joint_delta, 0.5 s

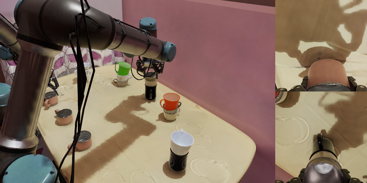R joints 104 -61 86 -131 -83 -25, 674 82 142, 25 18 -95, -64 77 -2, 62. L joints 124 -90 142 -122 -124 124, 222 379 35, 7 -62 -78, 99 11 1, 68. Camera 0 -677 655, 52 68 -52, 79 -61 0

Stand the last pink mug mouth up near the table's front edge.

R500500500500500500466 L501502501499501501465
